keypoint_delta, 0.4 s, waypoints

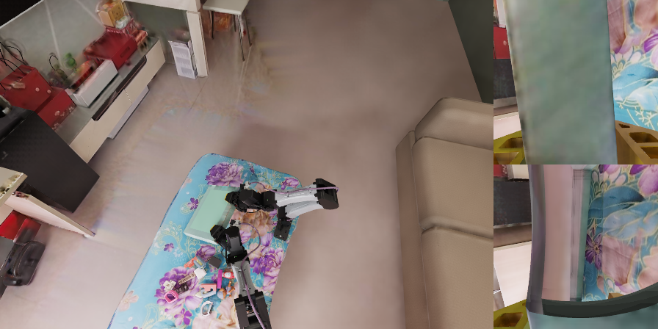R -88 1136 507, -79 53 31, 52 85 -14, 41. L -142 1145 357, -59 51 63, 48 84 -24, 41. Camera 1269, 0 84 54, 100 0 0

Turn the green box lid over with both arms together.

R531574489491476509504511497 L528570483501514493483480497
